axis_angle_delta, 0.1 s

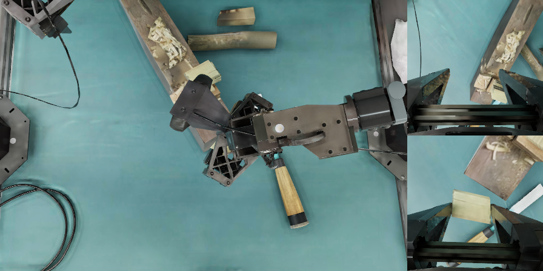R -36 -50 152, 11 17 -98, 86 -50 1, 48. L 123 159 345, 8 10 -99, 78 -62 0, 62. Camera -148 1 797, 19 -1 -98, -2 -100 1

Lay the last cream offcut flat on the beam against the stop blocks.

right position: 3.2 1.3 1.3; rotation: 0.13 -0.05 -0.99 11.1; gripper: 0.4
left position: 0.0 0.0 0.0; rotation: 0.50 0.65 -0.58 0.1; gripper: 6.2
